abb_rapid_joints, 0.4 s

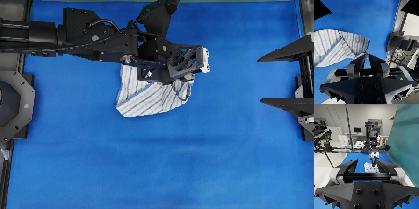R joints 1 -53 70 -2 -15 -1, -4 -181 280, -2 100 -4, 100 2 4, 66. L joints 5 13 7 -1 31 -85, 47 -56 150, 5 -53 -84, 1 -84 54, 8. Camera -134 7 675, 21 1 -98, 1 -100 -1
T_ROB_R: MoveAbsJ [0.8,-53.3,69.8,-1.7,-15.1,-1.0], vmax, fine, tool0;
T_ROB_R: g_MoveTo 66.2;
T_ROB_L: MoveAbsJ [5.4,13.4,6.6,-0.7,31.1,-85.1], vmax, fine, tool0;
T_ROB_L: g_MoveTo 8.4;

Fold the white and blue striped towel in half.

T_ROB_L: MoveAbsJ [5.8,-0.6,26.8,-0.3,14.6,-85.4], vmax, fine, tool0;
T_ROB_L: g_MoveTo 0.0;
